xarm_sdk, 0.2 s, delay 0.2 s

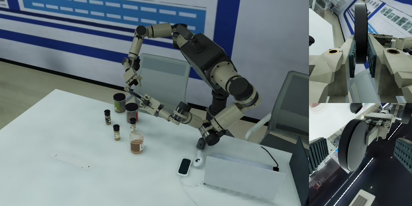R 488 13 295, 7 99 -14, -73 15 67, 74. L 491 89 293, 34 -94 0, -63 -23 74, 12. Camera 927 1531 1276, -29 -77 -56, -94 35 0
right.set_servo_cartesian([488.5, 13.1, 294.7, 102.0, 46.8, -175.2])
right.set_gripper_position(836)
left.set_servo_cartesian([491.2, 89.4, 292.6, 89.9, -42.2, 20.0])
left.set_gripper_position(132)

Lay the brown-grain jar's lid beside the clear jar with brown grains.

right.set_servo_cartesian([486.2, 11.4, 296.2, 100.9, 40.1, -178.3])
right.set_gripper_position(849)
left.set_servo_cartesian([491.3, 89.4, 292.4, 90.1, -48.8, 19.9])
left.set_gripper_position(0)
